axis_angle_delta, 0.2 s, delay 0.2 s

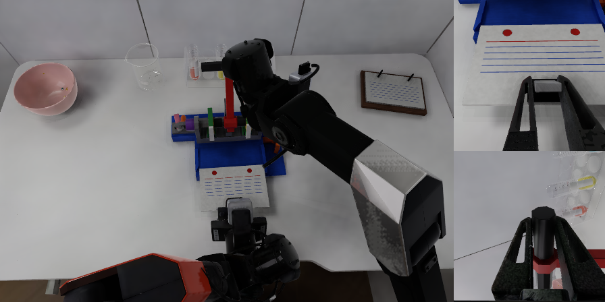R 506 -33 217, 90 5 -43, -43 -3 -90, 17. L 275 -4 48, 94 7 -34, 7 -100 -1, 20. Camera 68 17 696, 46 -1 -89, -1 -100 0

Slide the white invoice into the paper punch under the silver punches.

right rotation: -0.03 -0.21 -0.98 0.1; gripper: 0.4
left position: 1.4 0.1 0.0; rotation: -0.41 0.55 0.73 0.3; gripper: 0.8
